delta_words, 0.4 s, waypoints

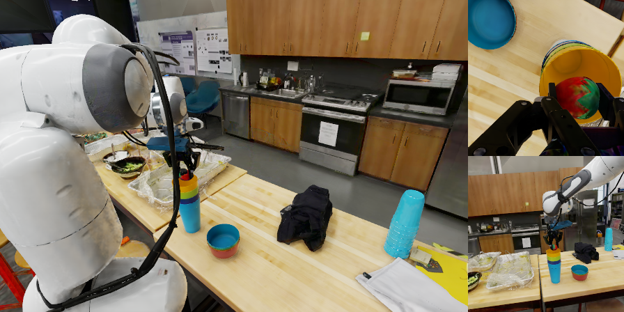R -202 449 768, 2 100 -2, -96 2 29, 44. Camera 706, -2 45 90, 100 6 0

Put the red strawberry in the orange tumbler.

R left 6 down 36 away 8 tipaway 1 tipleft 1 close 40
